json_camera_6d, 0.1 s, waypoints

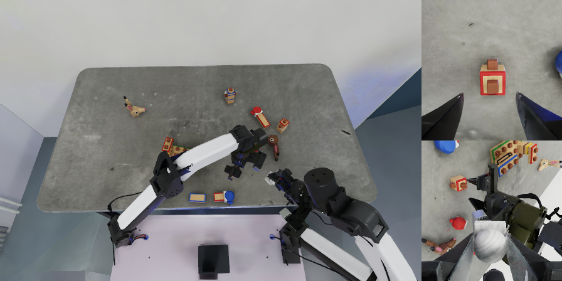R 188 115 684, -48 -16 86, -62 -63 -47, 31. L 102 103 909, 1 46 89, -46 79 -41, 53. Camera 918, 0 -48 -88
{"right": {"position": [0.188, 0.115, 0.684], "rotation": [-0.618, 0.760, -0.200, -0.623, -0.629, -0.466], "gripper": 0.031}, "left": {"position": [0.102, 0.103, 0.909], "rotation": [0.889, 0.403, -0.218, -0.458, 0.791, -0.406], "gripper": 0.053}}

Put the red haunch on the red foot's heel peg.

{"right": {"position": [0.188, 0.115, 0.683], "rotation": [-0.620, 0.758, -0.204, -0.626, -0.634, -0.454], "gripper": 0.000}, "left": {"position": [0.103, 0.106, 0.913], "rotation": [0.886, 0.408, -0.222, -0.464, 0.782, -0.417], "gripper": 0.053}}
